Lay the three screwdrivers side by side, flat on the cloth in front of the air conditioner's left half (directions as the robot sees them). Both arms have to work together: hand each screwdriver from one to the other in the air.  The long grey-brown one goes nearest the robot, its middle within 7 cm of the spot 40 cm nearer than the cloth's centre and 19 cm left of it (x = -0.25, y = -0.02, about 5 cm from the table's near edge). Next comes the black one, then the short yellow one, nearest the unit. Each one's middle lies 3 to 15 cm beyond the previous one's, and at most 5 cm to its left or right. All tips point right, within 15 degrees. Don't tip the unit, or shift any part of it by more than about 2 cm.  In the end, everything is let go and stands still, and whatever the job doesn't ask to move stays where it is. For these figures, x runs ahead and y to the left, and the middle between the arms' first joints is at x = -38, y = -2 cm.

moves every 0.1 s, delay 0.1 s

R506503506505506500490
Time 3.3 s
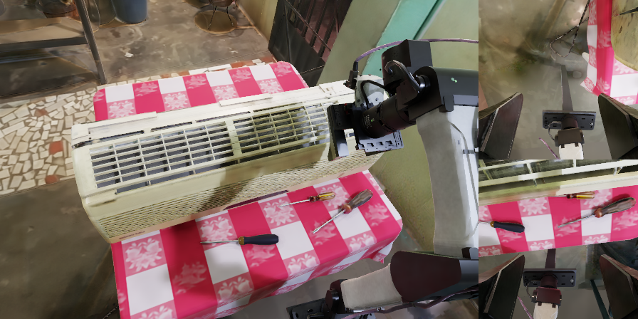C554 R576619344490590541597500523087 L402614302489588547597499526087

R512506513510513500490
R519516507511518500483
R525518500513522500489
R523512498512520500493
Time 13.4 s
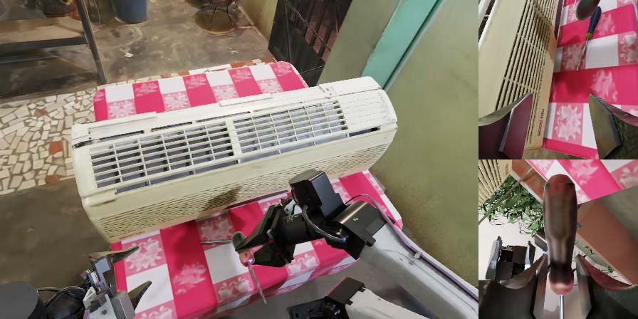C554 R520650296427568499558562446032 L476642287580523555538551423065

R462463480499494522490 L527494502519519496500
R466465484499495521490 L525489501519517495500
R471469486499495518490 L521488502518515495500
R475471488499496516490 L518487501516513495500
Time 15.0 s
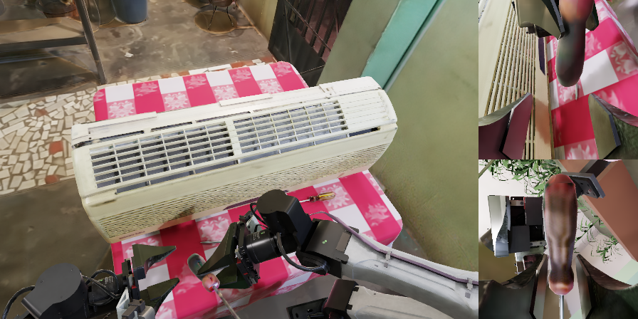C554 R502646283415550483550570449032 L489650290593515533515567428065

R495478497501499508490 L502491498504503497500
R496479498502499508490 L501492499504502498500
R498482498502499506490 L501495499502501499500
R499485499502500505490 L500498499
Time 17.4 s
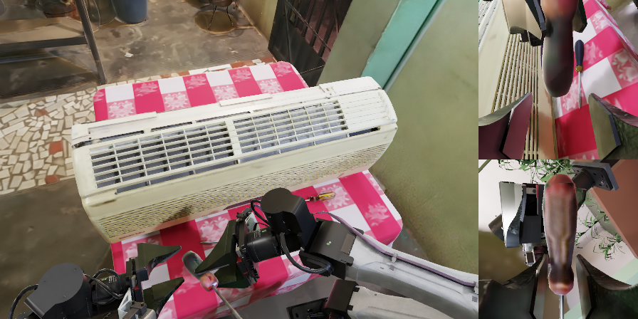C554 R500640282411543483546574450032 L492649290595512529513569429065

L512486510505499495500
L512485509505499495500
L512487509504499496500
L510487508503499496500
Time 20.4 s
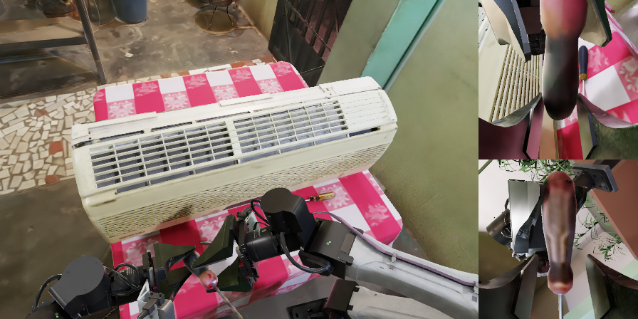C554 R500640283411543484545574450056 L498649293595510529514570431037

R500501498 L501499498
L501499497
L501499497
R509504496500496499500 L492512496495499504490
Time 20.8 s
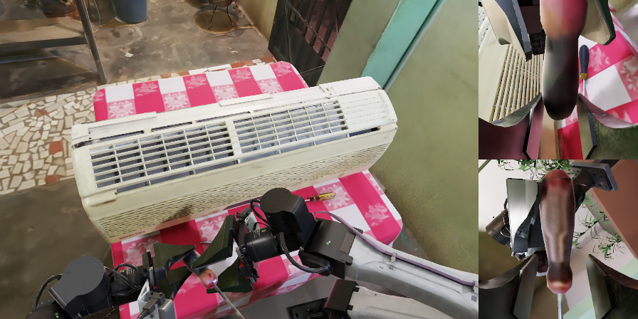C554 R500640282412543483546574450056 L498649293595510530515571431037

R518508492500491498500 L483525495489496509490
R519509492500491497500 L483527495488495510490
R522513505503496495500 L482529492486493512490
R524514518507501494500 L481528489485491513490
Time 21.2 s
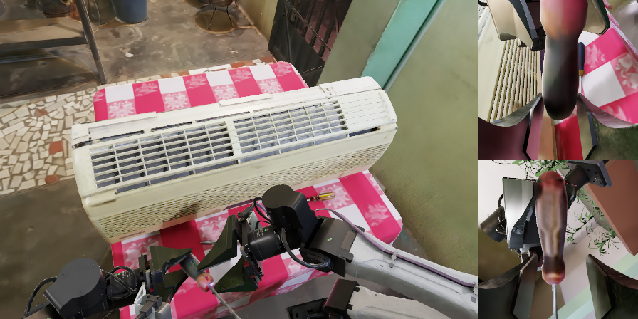C554 R503641282413544478549574453056 L496650292594514530513569429037

R523513522508504494500 L482523489487491512490
R522514518513502492500 L484524486485491515490
R522516513517499490500 L485528486481489518490
R522519510521496488500 L485528485479487520490
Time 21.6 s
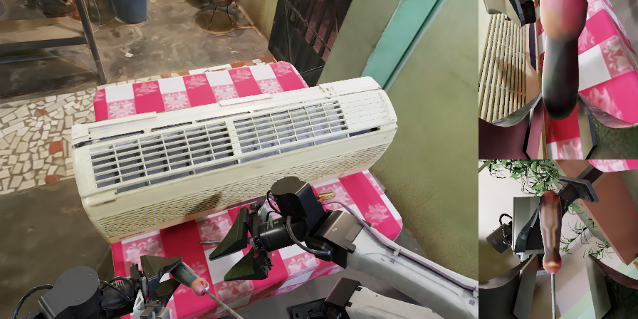C554 R509646289415550485551574457056 L492654288590526536512564424037

R523524509524495485500 L483526485479486520490
R524527507525493483500 L482526486479485520490
R526528507525492482500 L481525486479485520490
R527527507524490481500 L482523487480486520490
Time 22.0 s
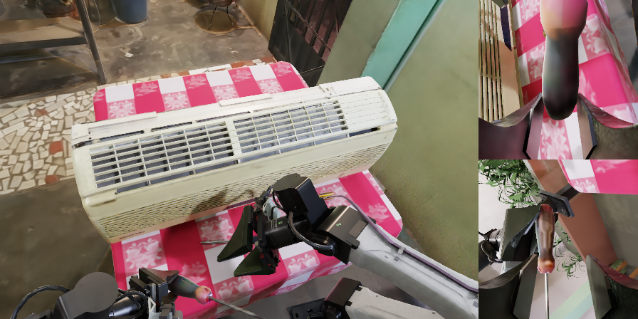C554 R514651291421561491561576476056 L490659283581546537509553416037

R529526507524489481500 L483523488480487520490
R530525507523488480500 L482523488480487520490
R531526507522487480500 L482522488481488519490
R531525507521485480500 L482522488481488519490
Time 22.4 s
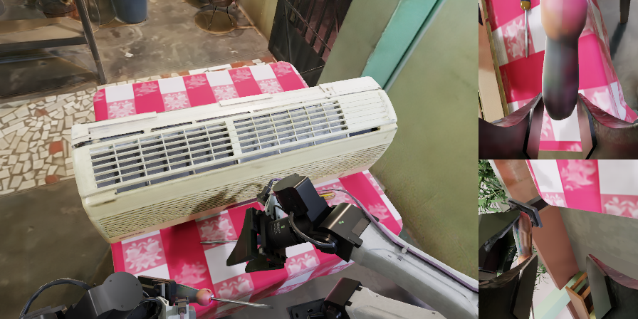C554 R520657293430572498572570500056 L488663280568565535509540409037

R532524507520484480500 L482521489481488519490
R532522508519483480500 L482521490480488520490
R532520508519483480500 L482520490480489520490
R531518508518482481500 L481521490480489520490
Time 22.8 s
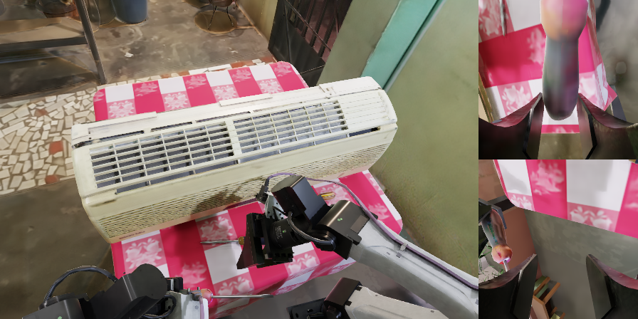C554 R526663295441580502578557524056 L486668278553580529511527404037

R530516508517481481500 L478521491480488521490
R529515508516480481500 L476521491480488521490
R529514508515480481500 L474520493480487522490
R529513509515479482500 L476521497481487521490
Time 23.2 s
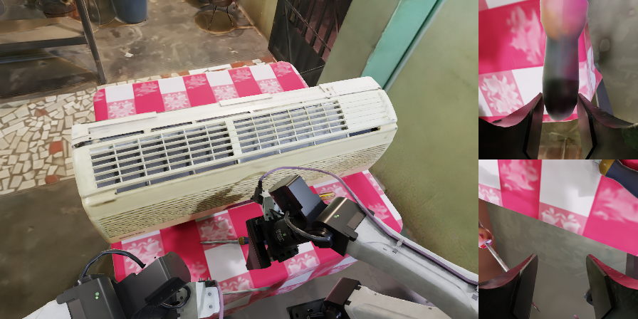C554 R532667298450587506578542546056 L484673278537591519516514402037

R529512509514479482500 L478522500482487520490
R527511510514478482500 L478528499484489518490
R527510510513478482500 L478532495486491516490
R526509511513477483500 L478531490488493513490
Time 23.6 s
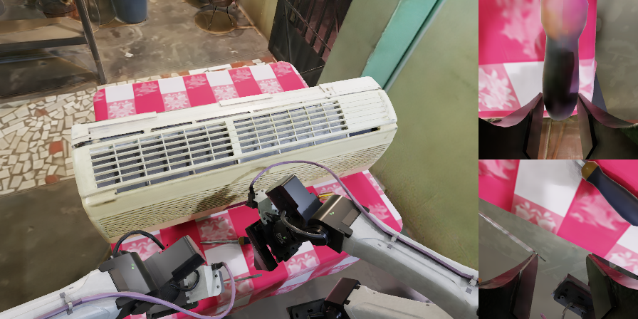C554 R537670301459591508571527566056 L482680281522597511524505403037

R525508512513477483500 L480527489491495510490
R524508513512476483500 L482521489493496508490
R523508513512475482500 L480518488493496508490
R522507514512474483500 L481515488492496508490
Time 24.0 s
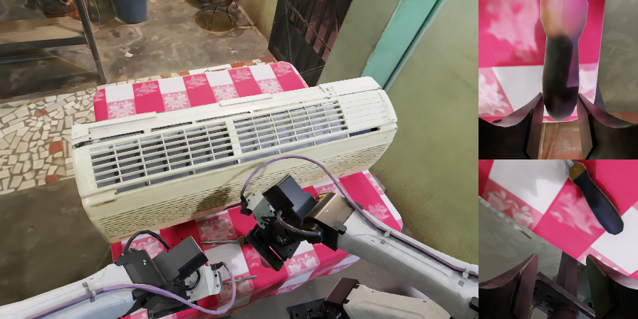C554 R540673305466593510556512582056 L481686281518598508525503403037

R520506515512474483500 L481512488493496508490
R518506516512474484500 L481511488493496508490
R516506517511473484500 L481511487493496507490
R513506518511474485500 L481511487493496508490
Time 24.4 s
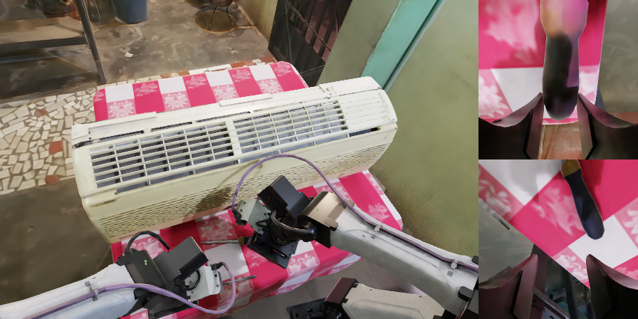C554 R544675308473596511535499594056 L481686281518598508525503403037

R511505518511476487500 L481510487492496508490
R508503517510480489500 L483508489493497507490
R507503515509482491500 L486505491495498505490
R507504513507483490500 L490503491496499504490
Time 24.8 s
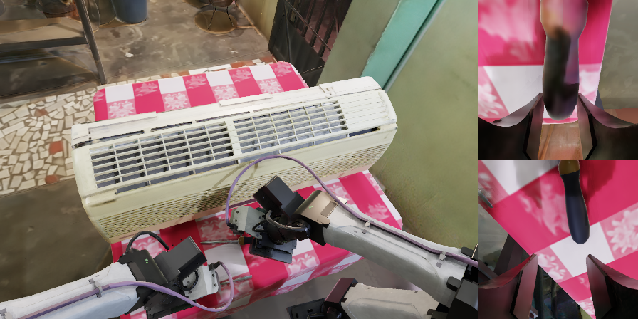C554 R545677312478597513513490599056 L479688280515599505528501404037

R507505512507484490500 L494501493497500503490
R507504510505488491500 L498500496
R507504508505490492500 L500500498
R508504506504491492500
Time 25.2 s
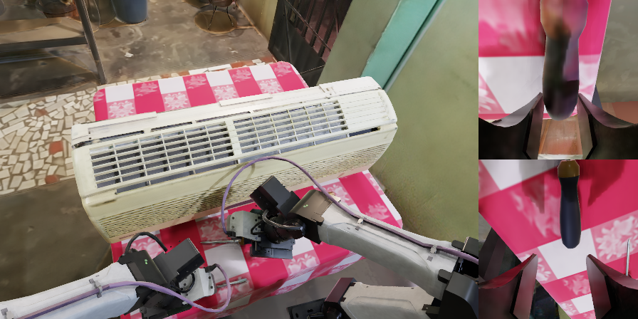C554 R544678314480597513499486599056 L476689278512599503529499404037

R509503505504494493500
R509503503503496493500 L502499500
R509502502502498494500 L502499501
R510503501502499494500 L502499501
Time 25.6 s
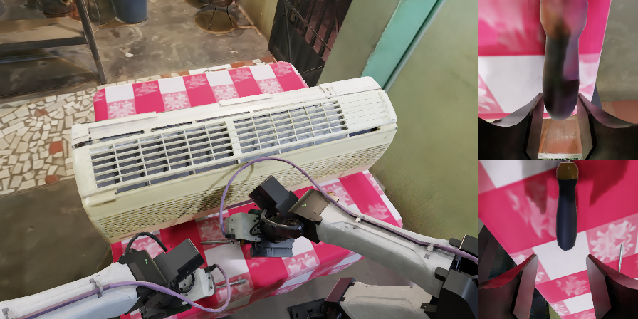C554 R544679316481597514494485599056 L476689278511599502529499404037

R510502501502499494500 L502499501
R509502501502499494500 L502499501
R509503500501499495500 L502499501
R508503499500500496500 L502499501
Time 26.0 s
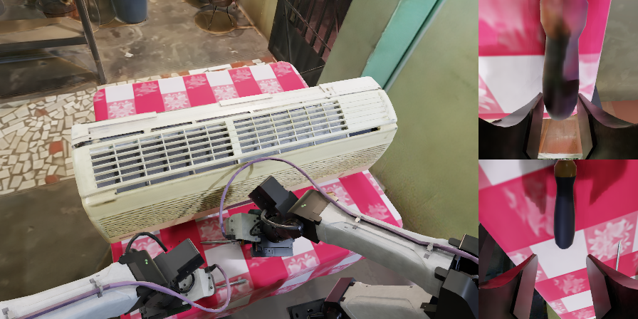C554 R545678316482597516492483598056 L476689278511599502529499404037

R506503498500500497500 L502499501
R505503497 L502499501
R505503496 L502499501
R504502496 L501499501
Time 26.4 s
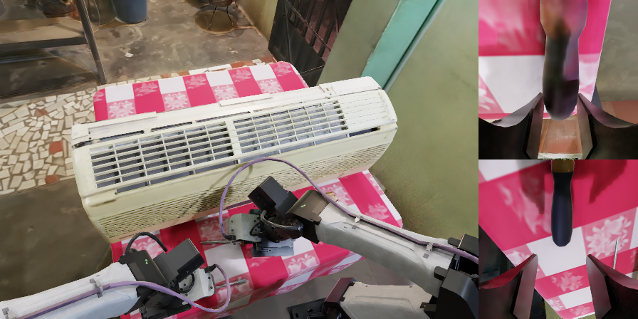C554 R546679317484597517492482598056 L476689278511599502529499404037

R502501497 L501499501
L502499501
L502499501
hold
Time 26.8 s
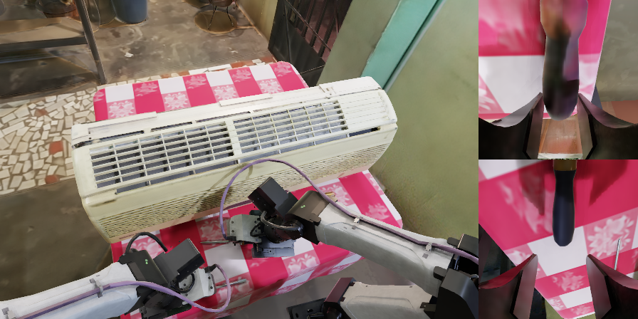C554 R546679317485597517492482598056 L476689278511599502529499404037

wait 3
R493507508502499502500 L501501501
R485514517504498505500 L502502503501500499490
R487523517503499504500 L501503503
R489527518503500504500 L501504502
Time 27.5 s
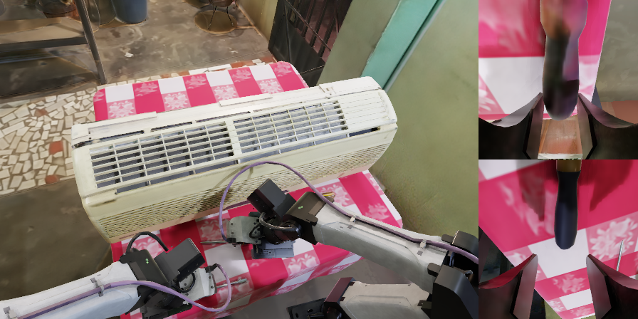C554 R546682317486598516490483598056 L476689278511599502529499404037

R493524515503501504500 L501504501500500499490
R495521513502501503500 L500504501
R495514511502501503500 L499504500500500500514
R496510509501501502500 L499503501501500500505
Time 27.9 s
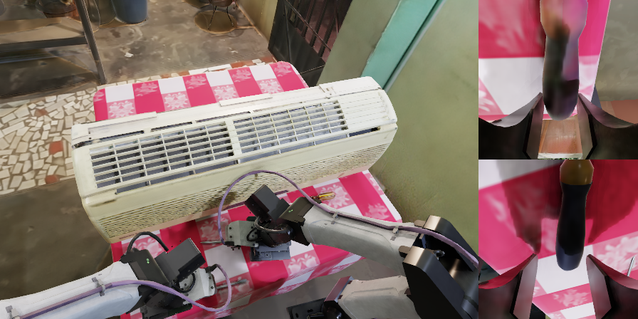C554 R547690317488598514490484598056 L476690278511599501529498404037

R496505508502501503460 L500503502
R496503508502501503460 L500503502
R496502507502501503460 L493496494497501502500
R495501507502501503470 L487490487494501505500
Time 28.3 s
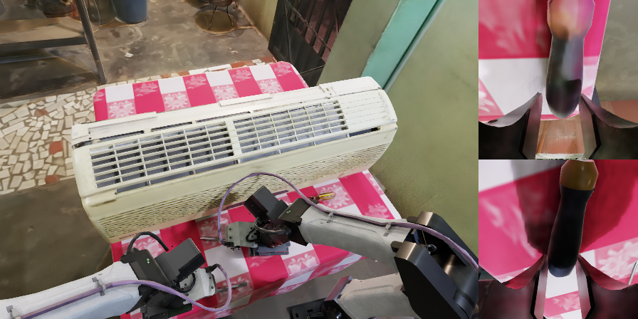C554 R547692318488598514490485598032 L476690278511599502529498404042

R495501507502501503470 L495477490495501500500
R495501507502501503470 L504464495497501495500
R496501507502501503490 L508465499499501493500
R502496496497501500490 L511463502502500487500
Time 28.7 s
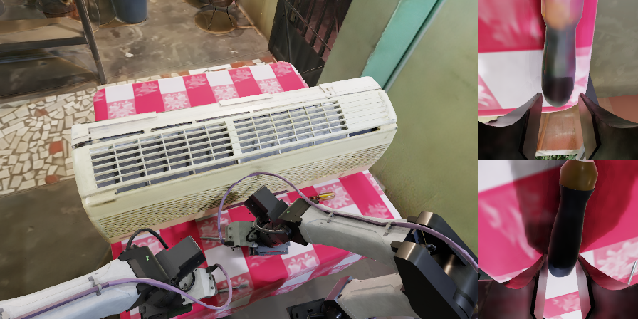C554 R547692318488598515490484598032 L477685277513599499528495404042

R509491486493502497490 L510464502502500484500
R500476486493502502490 L509462501502499481508
R490462488495503507490 L510462501502498479508
R477449489497503516490 L510464500501499478511
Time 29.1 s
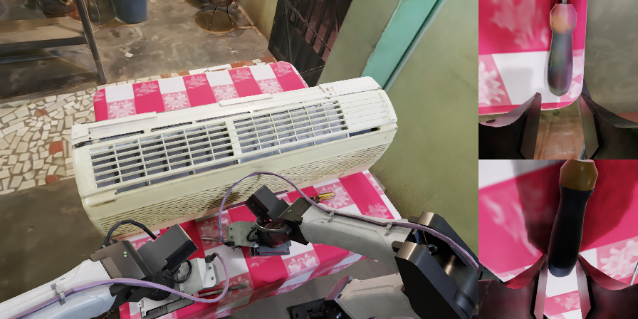C554 R547691317488599512491487599032 L481675279529596503528494404047

R467443490499504523490 L511465499501499478506
R466450482496505526490 L510467498501499478505
R468458475493505527490 L511467497501499478500
R467463471491504528490 L512467498502499477500
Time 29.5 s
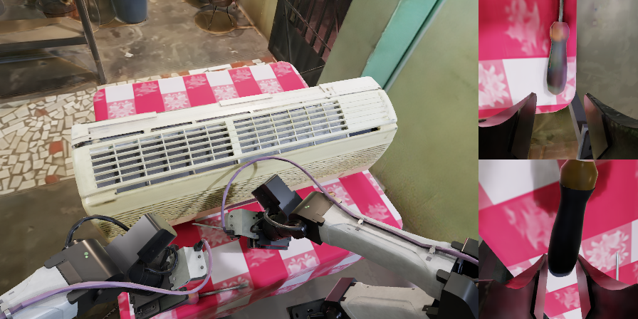C554 R540678316469594515498483599032 L483665280547588505530490405056

R466463470491504529490 L513469499502499477500
R465464470491504530490 L513469499502499476500
R464465471492504531490 L513469500501498476500
R463464473492504531490 L512468500502498476500
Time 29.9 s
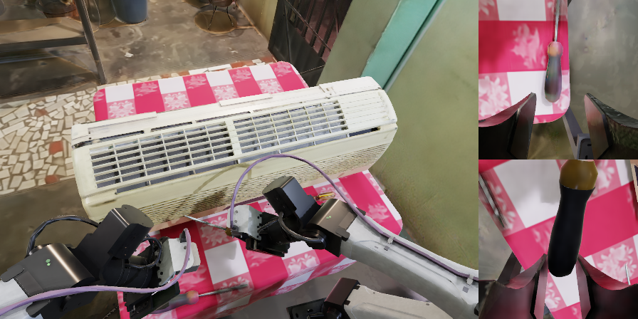C554 R533670310448584512506489599032 L485656280564577508529486405056

R462461475493504532490 L512466500502498476500
R461458477494504534490 L512466500503499476500
R461457479495504534490 L512465501503499476500
R461455479495504535490 L512465501503499476500
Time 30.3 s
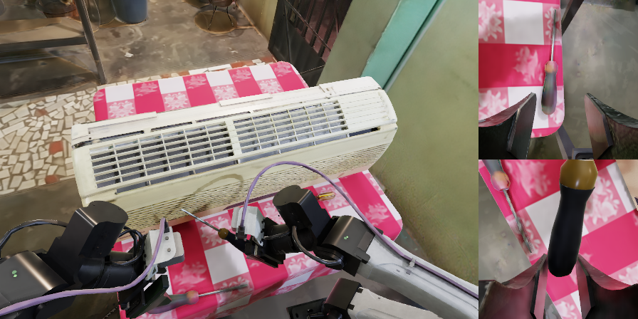C554 R525664303429570512513496599032 L486648281577562512529482406056

R461452480495504535490 L512465501504499476500
R462450479496503536490 L512464501504499476500
R463448480496503536490 L511463501504499476500
R464446481497504537490 L511461502505499475500
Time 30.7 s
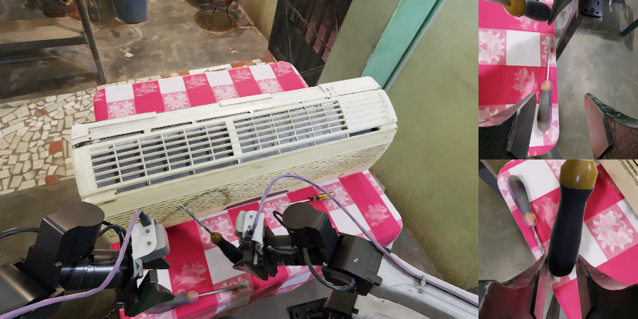C554 R517658295414551510515505599032 L488641282587546515528478407056

R465444483496506537490 L511459502505499475500
R467441484496507538490 L510458502506499474500
R468437486496507540490 L510456502506498474500
R472438490496507537490 L508461501506499477500
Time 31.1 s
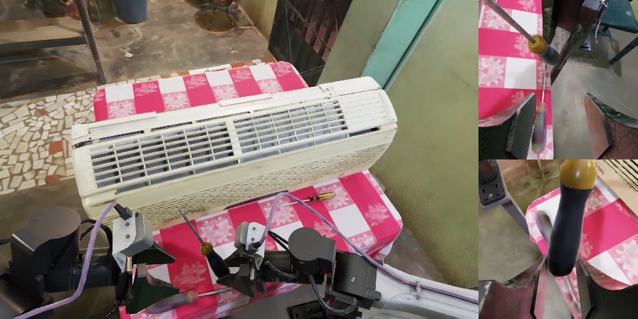C554 R508653287405530509513513598032 L491633283594527519526474407056

R477441494497507533490 L506465501506499481500
R482445496497507529490 L504471500505499485500
R486453497497506525490 L502476499505499488500
R489459497497504522490 L501479499505500489500
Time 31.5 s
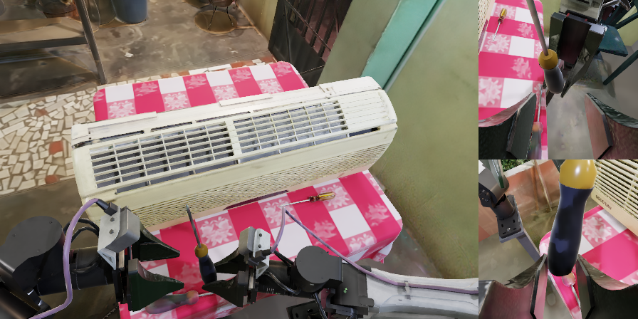C554 R502646283401510511513517598032 L493627284597512521524472407056

R492461499497504519490 L501483498504500491500
R493463497497503518490 L500486498504500493500
R493465495497502517490 L500487498504500493500
R493468493497501516490 L500489497504500493500
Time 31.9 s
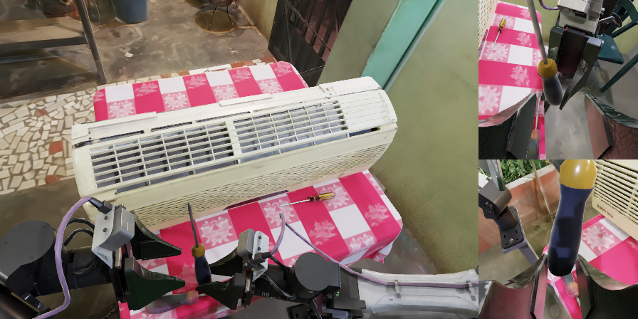C554 R499645283401504514514519597032 L493624284597507521522471407056

R494468494497501515490 L500490497504500494500
R496469496497501514490 L499490497504500495500
R498469498498501513490 L499489498504500496500
R499471499498501512490 L499492498503500497500
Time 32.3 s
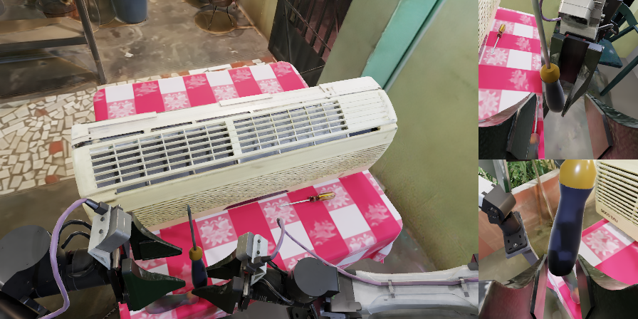C554 R498644281401501514514520597032 L493623284598504521521472407056

R499473498498500511490 L499494499502500497500
R499474498498500511490 L499496499
R500477498498500510490
R500481498499500508490
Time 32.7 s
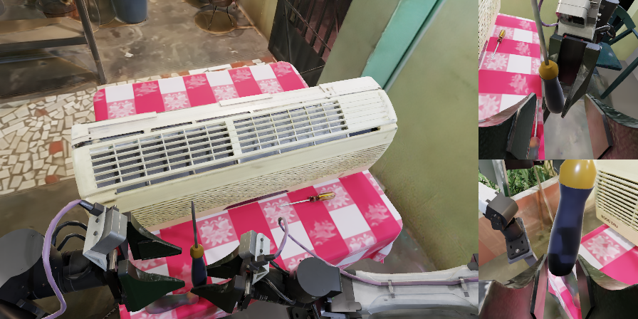C554 R497641281401496514513522597032 L493622283598501521520473406056

R500487499499500505490
R501491500500500503490
R501495500
R500497500
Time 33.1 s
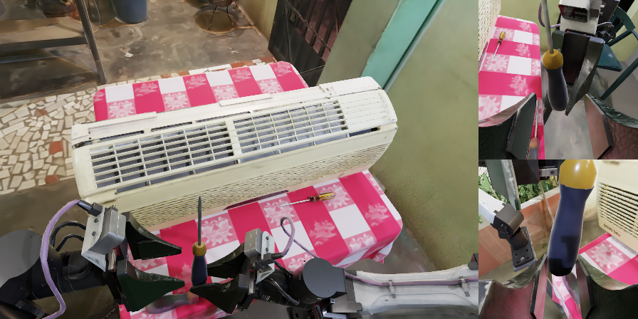C554 R497637281401491514512524596032 L493621283598500521520473406056

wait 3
L506500504497499500500
L512500508495498500500
L517500510494498500500
L519497511494498500500
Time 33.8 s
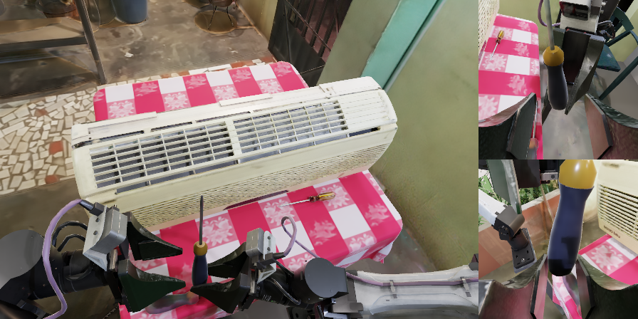C554 R498637281402490514512524596032 L494622283598501520520471406056

L517493512496497499500
L512488511499497498500
L510484509502497498500
L511485508502497498500
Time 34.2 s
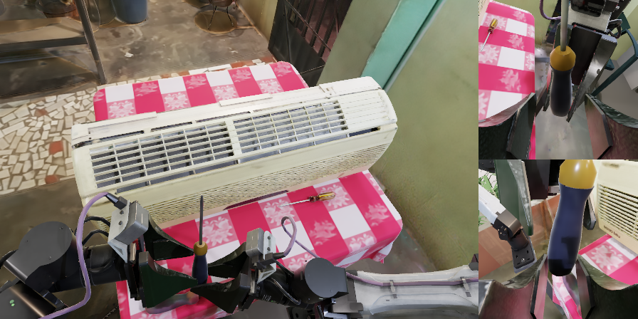C554 R498637281402490514512524596032 L498625285598504520520464409056

L513487508
L512489508501498499500
L511489508
L510488507502499499500
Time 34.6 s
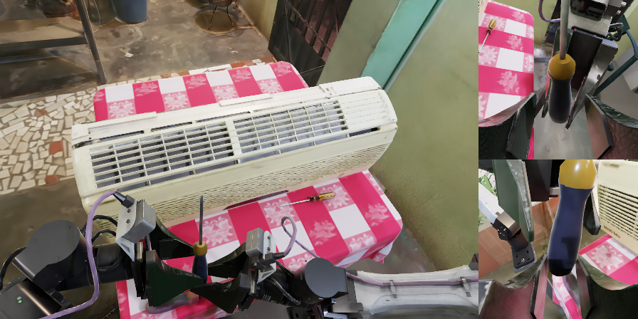C554 R498637281402490514512524596032 L501625285598505520520463409056

L508488506
L507488506502498498500
L506488506502498498500
L505488506502498498500
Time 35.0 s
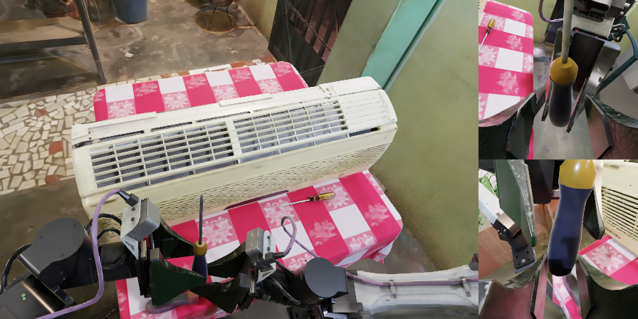C554 R497636281402490514512524596032 L502625285598505519520462409056

L505489506502498498500
L505489506502498499500
L504490505
L502493503
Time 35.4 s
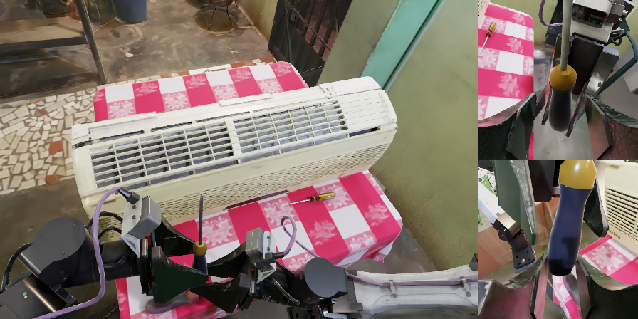C554 R497636281402490514512524596032 L503624286598504520520463409056

L501498502
hold
hold
hold
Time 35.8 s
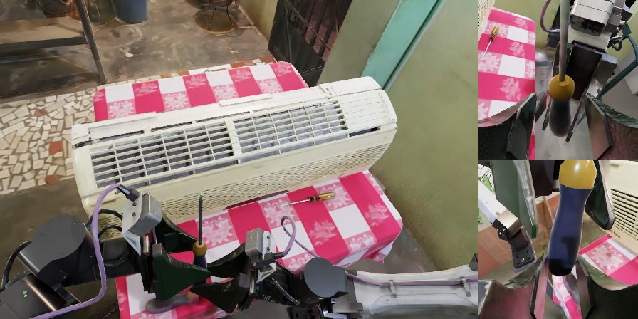C554 R497637281401491514512524596032 L503622287598503521521464409056

hold
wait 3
L500502499500501500460
L500502499500501500460
L500502499500501500460
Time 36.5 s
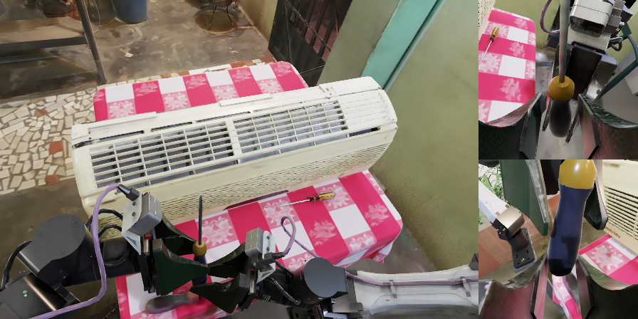C554 R497637281401491515512524596032 L503622287598503521521464409035

L499502500500500500472
L499502500500500500472
L499502500500500500472
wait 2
R500500500500500500524
R500500500500500500524
